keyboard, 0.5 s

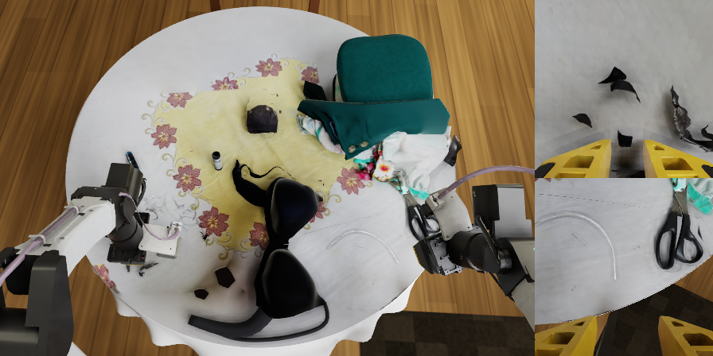R 308 751 239, -16 92 37, 92 0 39, 38. L -262 890 271, 0 100 -1, -4 -1 -100, 19. Camera 904, 1 90 45, 100 -1 0

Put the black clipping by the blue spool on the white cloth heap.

L> a5 r30 w55 i1 e3
